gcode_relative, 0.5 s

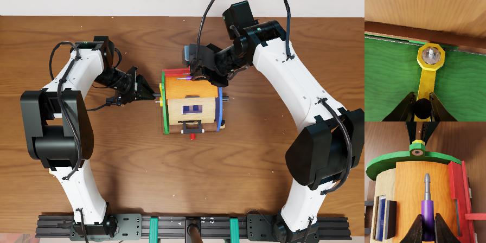R 401 2 180, 2 67 -74, 100 4 7, 10. L 386 133 88, -7 -73 -68, 99 6 -16, 13. Camera 63 34 786, 32 0 -95, 1 -100 0

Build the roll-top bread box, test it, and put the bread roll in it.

T1 G91 G1 X-1.8 Y11.1 Z-5.2 A0.1 B0.0 C0.1 S0.0
T2 G91 G1 X0.0 Y0.0 Z0.0 A0.0 B0.0 C0.0 S0.0
